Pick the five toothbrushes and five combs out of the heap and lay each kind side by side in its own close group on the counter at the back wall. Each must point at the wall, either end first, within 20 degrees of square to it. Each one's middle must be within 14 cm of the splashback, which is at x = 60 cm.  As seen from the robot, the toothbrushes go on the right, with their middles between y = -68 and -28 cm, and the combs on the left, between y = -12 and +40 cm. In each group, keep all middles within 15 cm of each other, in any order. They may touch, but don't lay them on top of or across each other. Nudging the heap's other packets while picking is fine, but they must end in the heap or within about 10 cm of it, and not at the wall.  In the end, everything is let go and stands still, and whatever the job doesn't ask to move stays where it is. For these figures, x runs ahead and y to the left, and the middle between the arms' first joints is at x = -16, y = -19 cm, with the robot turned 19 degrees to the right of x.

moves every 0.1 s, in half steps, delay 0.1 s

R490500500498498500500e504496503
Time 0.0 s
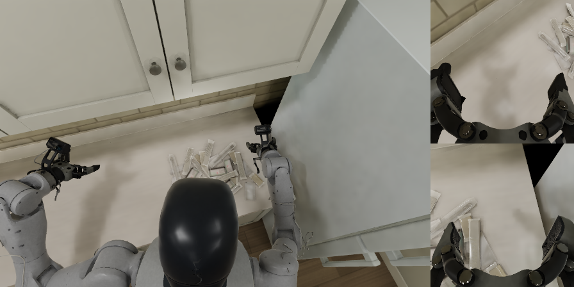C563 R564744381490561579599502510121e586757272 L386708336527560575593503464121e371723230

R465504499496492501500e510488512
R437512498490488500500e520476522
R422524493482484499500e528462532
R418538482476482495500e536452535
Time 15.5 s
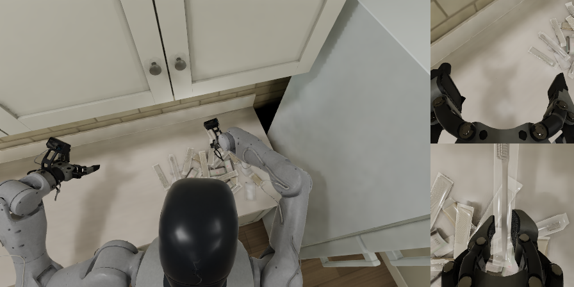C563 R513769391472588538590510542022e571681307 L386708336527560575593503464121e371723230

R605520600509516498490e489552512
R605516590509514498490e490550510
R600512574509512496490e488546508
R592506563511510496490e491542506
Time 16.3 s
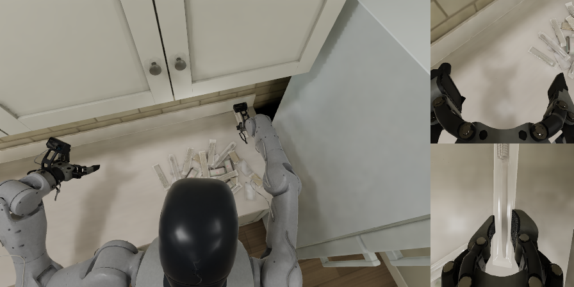C563 R549770420482583552595503530022e568697310 L386708336527560575593503464121e371723230

R509504506e498508502
R500504502
R498504500
hold
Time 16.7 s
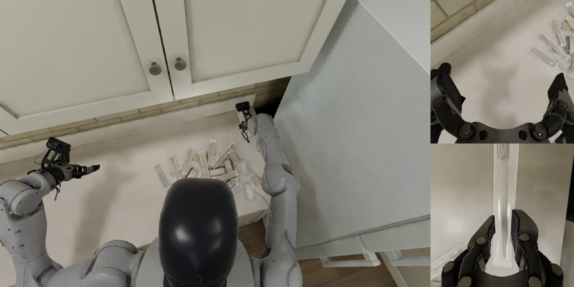C563 R550770421482583552596502529022e567699310 L386708336527560575593503464121e371723230

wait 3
R500522500
R502540500502500500490
R501536496
R501522496
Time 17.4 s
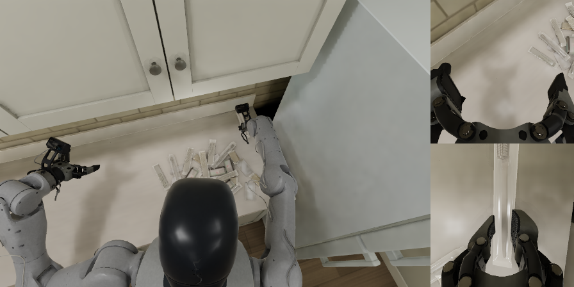C563 R550776421482583552595503530022e567701310 L386708336527560575593503464121e371723230

R502504500500500500514
R504502503500500500509
R502480502500500500507
R500464500
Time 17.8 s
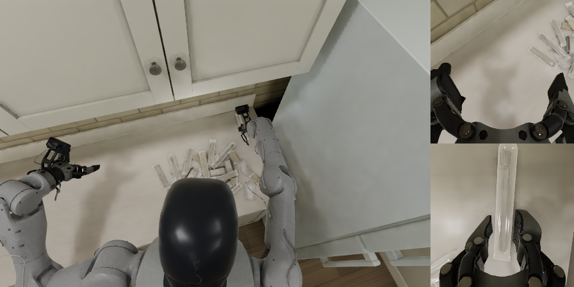C563 R550776421482583552595502530030e567701310 L386708336527560575593503464121e371723230

R504420491502500500514
R510390480502500500514
R511416488502500500509
R508462500
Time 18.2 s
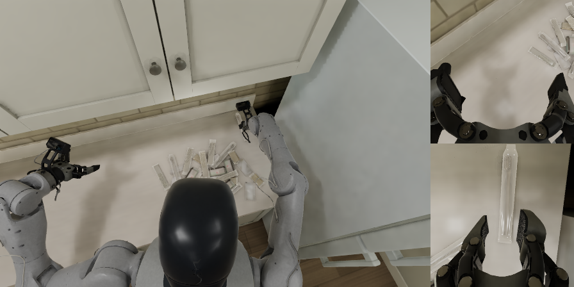C563 R551760418481583553596502530043e573690309 L386708336527560575593503464121e371723230

hold
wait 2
R496500499500500502500e502498498
R482496499501500506500e500496498
R462492499504500513500e500492498
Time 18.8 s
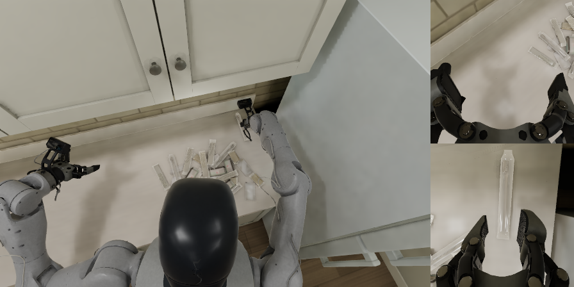C563 R550761418481583553596503529043e574687308 L386708336527560575593503464121e371723230

R441484501505502517500e498488498
R427478500504502523500e494486499
R409470497505502529500e492484498
R400466493506504532500e494478497
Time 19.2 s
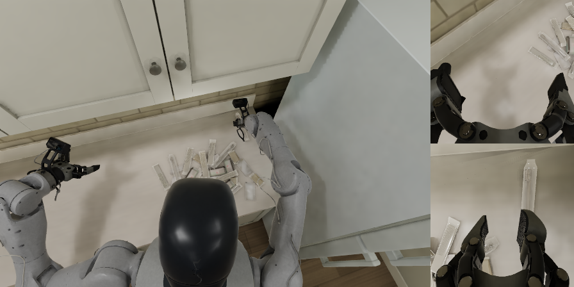C563 R538758417470578555595517528043e573686308 L386708336527560575593503464121e371723230

R394462488504508533500e493476497
R392460481501510535500e491476496
R392458477499512536500e491474494
R396460470497514538500e489472494
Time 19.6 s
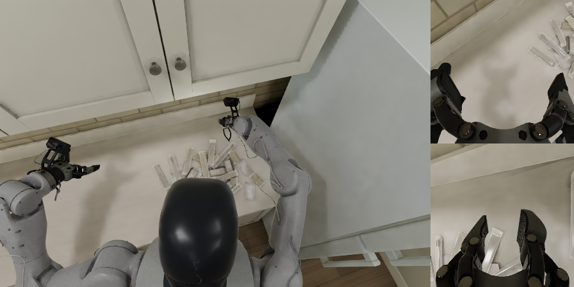C563 R518752415456568559589540521043e571681307 L386708336527560575593503464121e371723230

R401462463495516536500e489470494
R411470456490520533500e487470491
R418478450486522530500e487470491
R430488442483524523500e485468491
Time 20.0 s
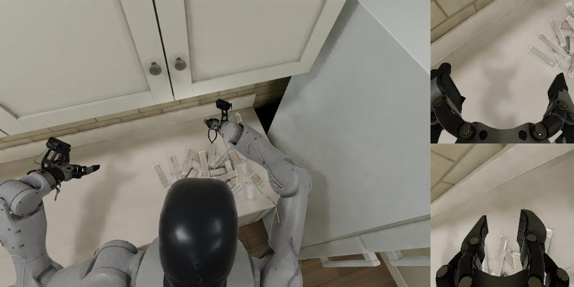C563 R500746407448559562578563505043e569676306 L386708336527560575593503464121e371723230

R442502432480524519500e486468489
R454512424479524514500e486468489
R468524414476526508500e486468487
R480532404473526503500e486468487
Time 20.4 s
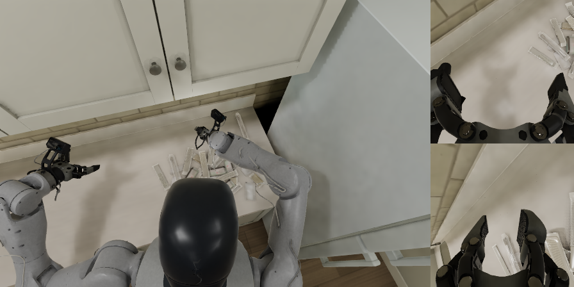C563 R490749391455563563566571477043e566669304 L386708336527560575593503464121e371723230

R490540394470524496500e486470487
R505546389469524490500e487470485
R517546383470522484500e487472485
R528546377473518481500e487472485
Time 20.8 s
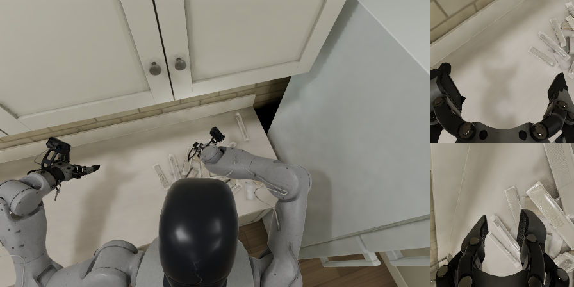C563 R491758372468577556563561452043e564665301 L386708336527560575593503464121e371723230

R538544375474516479500e489472486
R549540375472514474500e489474486
R554532380475512473500e489478486
R557526387479510471500e489478486
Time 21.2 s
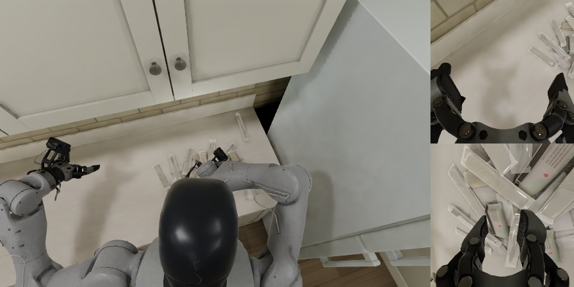C563 R501769343491592539563535431043e562659298 L386708336527560575593503464121e371723230

R559520393481508472500e488480488
R557512405483506474500e490482488
R552506418484504477500e494484489
R546502431488502479500e494488491
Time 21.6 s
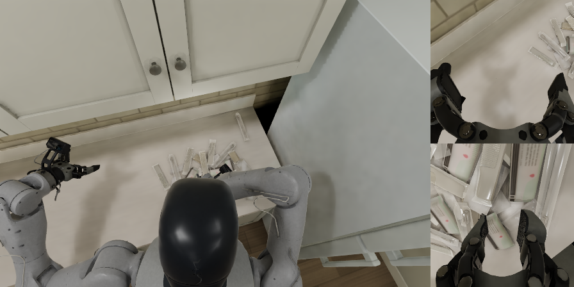C563 R512772325509596528564516425043e560656296 L386708336527560575593503464121e371723230

R539500444491500484500e496490491
R528498461492500488500e497492493
R516498479495500493500e497494495
R505498495e498498498
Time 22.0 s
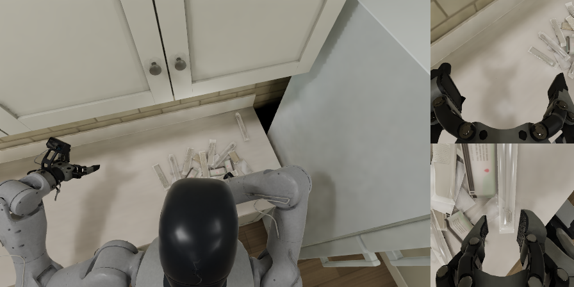C563 R520772314519596520564503423043e559655295 L386708336527560575593503464121e371723230

hold
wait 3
R502504502
R504510501502498498500
R504514501502496498500
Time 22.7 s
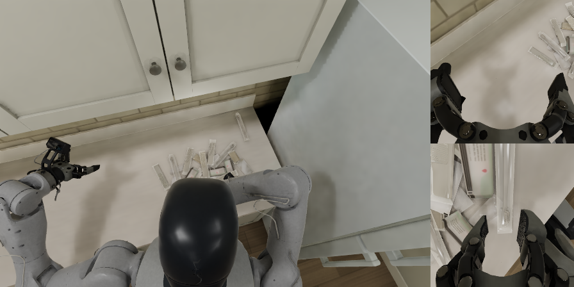C563 R520773315520596521564504424043e559655296 L386708336527560575593503464121e371723230

R504518499e513522517
R504512499e519524518
R499514496
R496514497
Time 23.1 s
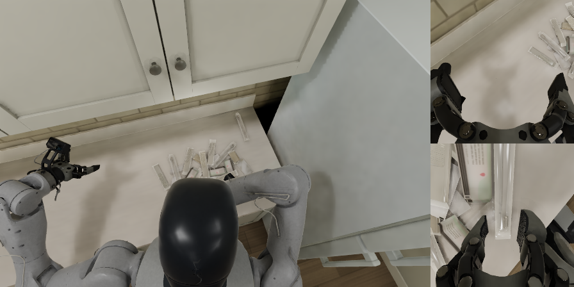C563 R521775315520595522566503425043e560658298 L386708336527560575593503464121e371723230

R498516500
R500516502e509524516
R500518502e513528517
R496516497
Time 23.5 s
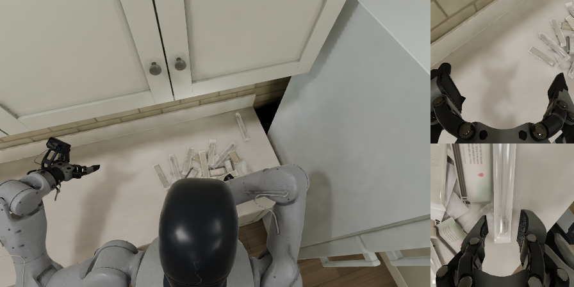C563 R521778315521595522566503425043e561661299 L386708336527560575593503464121e371723230

R498510500
R500508502
R500508502e514520511
R500510500e516524511
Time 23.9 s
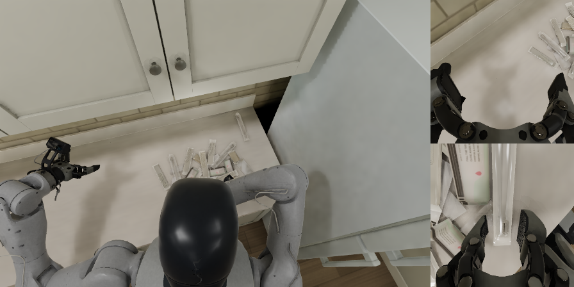C563 R521779315520595522566503425043e562663301 L386708336527560575593503464121e371723230

R496510497
R498508500
R497508504
R498508502e511520508
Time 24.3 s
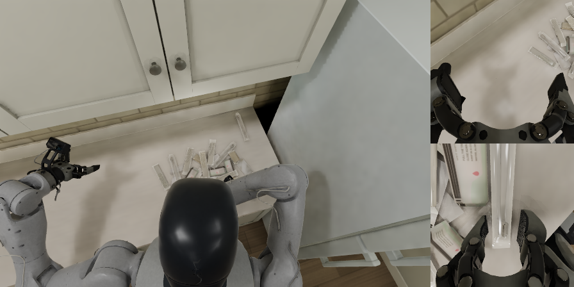C563 R521781314520596522566503425043e563667303 L386708336527560575593503464121e371723230

R500510500e514524511
R498510498
R500500500500500500500
hold
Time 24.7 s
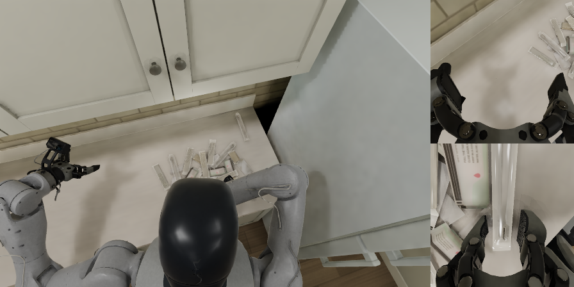C563 R521782315520595523566504425043e565669304 L386708336527560575593503464121e371723230

hold
hold
R500502500500500500460
R500500500500500500460
R500500498500500500469
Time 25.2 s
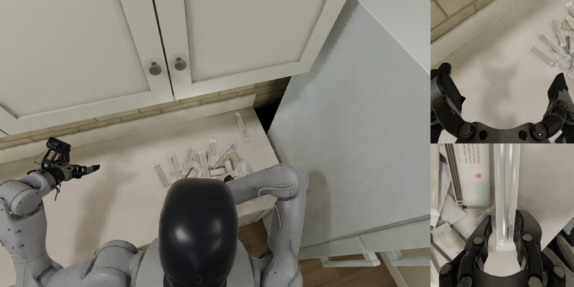C563 R521781315520595523566504425026e565669304 L386708336527560575593503464121e371723230

R500502498500500500481
R500466500504500503481
R498430500505500505481
R497408507509500508490e552456465
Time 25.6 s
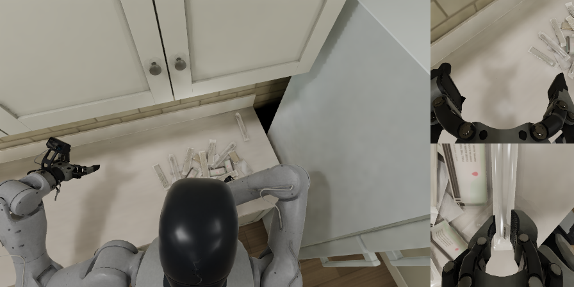C563 R521776314519595523566505425020e567666302 L386708336527560575593503464121e371723230

R496406509511500508490e554460464
R497442506507500507490
R497476506
R500496502
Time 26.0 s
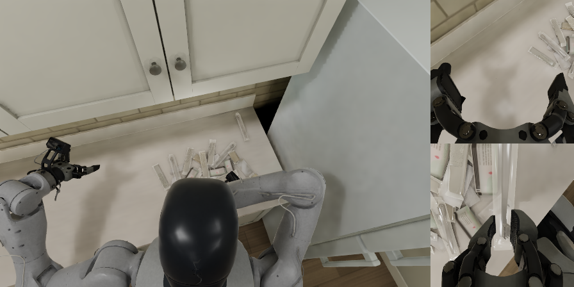C563 R521765315516595527565510425020e574660297 L386708336527560575593503464121e371723230

hold
R499498504
R499498504
R500498502
hold
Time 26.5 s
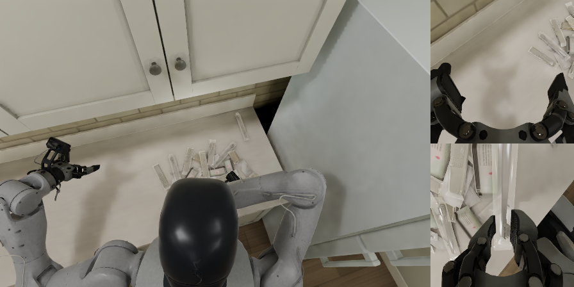C563 R521764315516595527565511425020e574660297 L386708336527560575593503464121e371723230

R495500505e498500502
R488504522503502505490e495502503
R476512548508506512490e495506507
R471520576511510518490e492512511
R467522599512510521490e491516513
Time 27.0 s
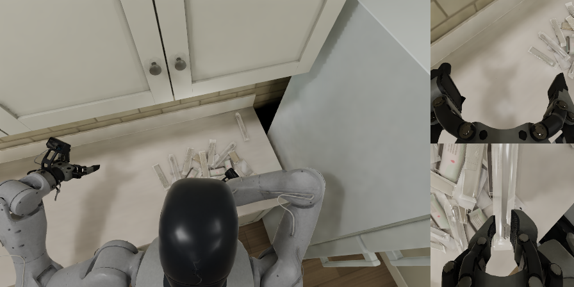C563 R517765322510595531563518425020e573661298 L386708336527560575593503464121e371723230

R468522624518510524490e489520516
R472522645522506525490e486524518
R481520659526502523490e484526519
R491512671531496520490e482528519
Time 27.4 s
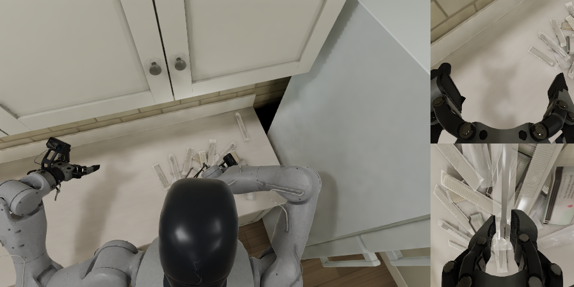C563 R510769348494590544555540427020e571665300 L386708336527560575593503464121e371723230

R503506674531488516490e482532519
R514502672533480510490e482534519
R526498660534474503490e480536519
R534496641532466494490e480536519
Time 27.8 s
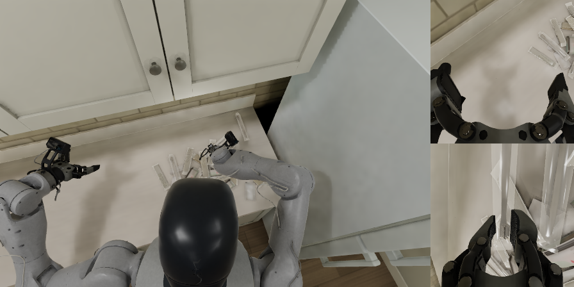C563 R509768383478575562558561446020e568670304 L386708336527560575593503464121e371723230

R538498619529458485490e480536517
R546502599525456476490e480536517
R553512575517454467490e481536515
R558516558512452460490e481536513
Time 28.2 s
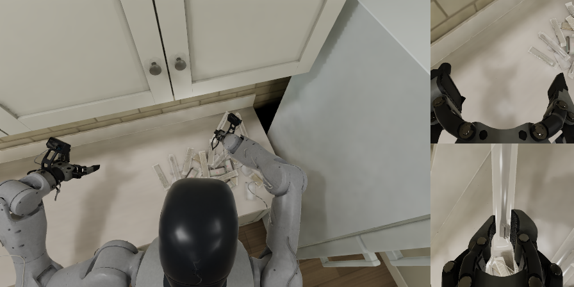C563 R517767408464567565580558484020e564678307 L386708336527560575593503464121e371723230

R565520541507454454490e482534511
R572522528501458451490e484532509
R574520518499464453490e484530507
R575516512497470455490e487526506
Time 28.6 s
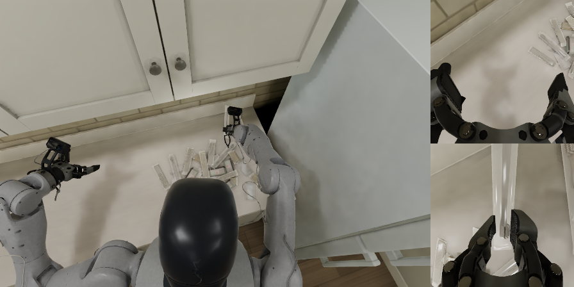C563 R528770413467576557594533511020e561683309 L386708336527560575593503464121e371723230

R572514506494474458490e489522506
R560508506495480464490e489520504
R546504505497488473490e491514502
R526504501499492485490e496508501
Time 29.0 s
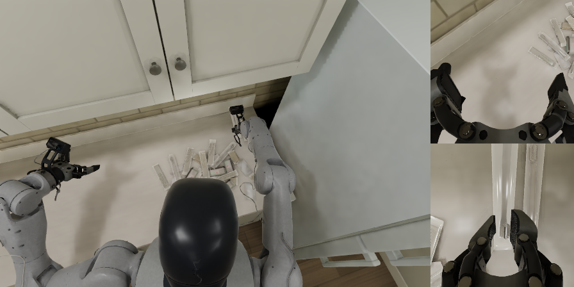C563 R542771415482585549596505527020e559687310 L386708336527560575593503464121e371723230

R510504500499496494490e498504502
R502504498
hold
hold
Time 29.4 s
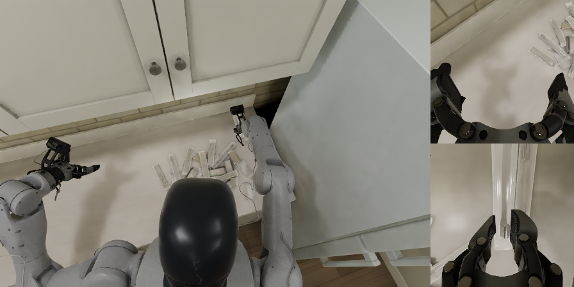C563 R543772415483586549596502528020e559688310 L386708336527560575593503464121e371723230

hold
R500522498
R500540498
R500538498
R500524498
R500506502500500500514
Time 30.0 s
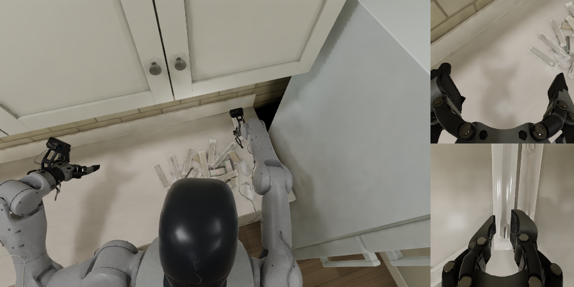C563 R543778414484586548596502528020e558691310 L386708336527560575593503464121e371723230

R500502502498500500509
R500482502500500500507
R498466500
R502422490500500500516
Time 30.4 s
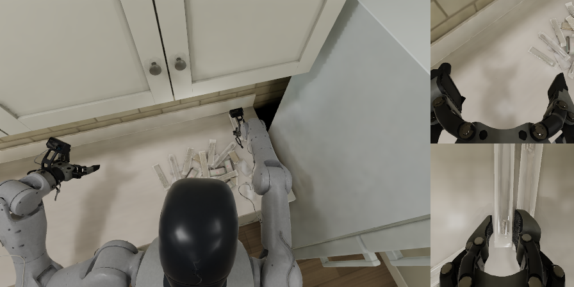C563 R543776414484587547596502528029e559690310 L386708336527560575593503464121e371723230

R508390481500500500516
R506418491502500500510
R504466499
R501502496
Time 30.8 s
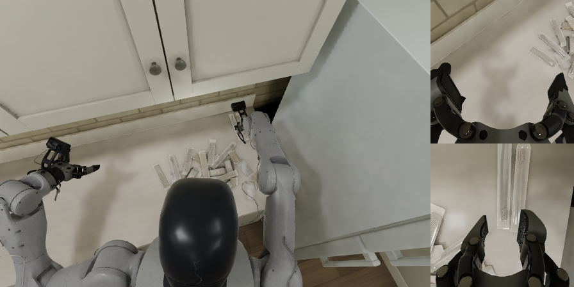C563 R544762412484586548596502529043e560678307 L386708336527560575593503464121e371723230

hold
hold
hold
R493498503502504502500e498498500
R478494506504510509500e492494498
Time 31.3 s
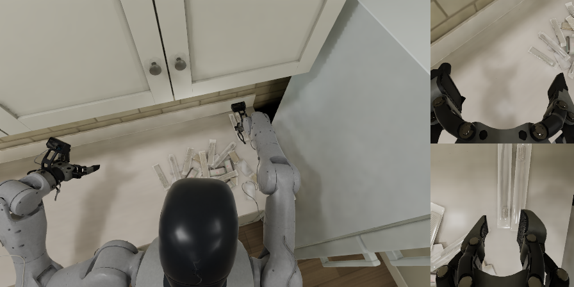C563 R544762412484586548596502527043e559677307 L386708336527560575593503464121e371723230

R457492510508520514500e484492497
R443488511509528518500e476488495
R432488505508534522500e471486494
R434494495504542519500e465484493
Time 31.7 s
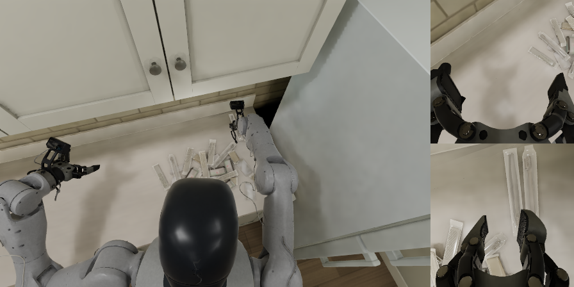C563 R537760414484582555599513511043e557676307 L386708336527560575593503464121e371723230

R441504480499546516500e461484492
R446514463493548513500e459484490
R460524443489548506500e458484488
R468532425484546499500e458484488
